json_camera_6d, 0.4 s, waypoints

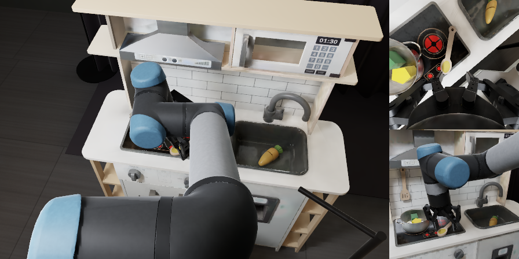R -53 57 978, 19 63 76, 66 49 -57, 62. Camera 856, 0 -62 -78
{"arm": {"position": [-0.053, 0.057, 0.978], "rotation": [0.727, -0.606, 0.323, 0.661, 0.488, -0.570], "gripper": 0.062}}

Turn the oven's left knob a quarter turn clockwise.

{"arm": {"position": [-0.133, 0.128, 0.954], "rotation": [0.250, -0.935, 0.252, 0.756, 0.025, -0.654], "gripper": 0.062}}
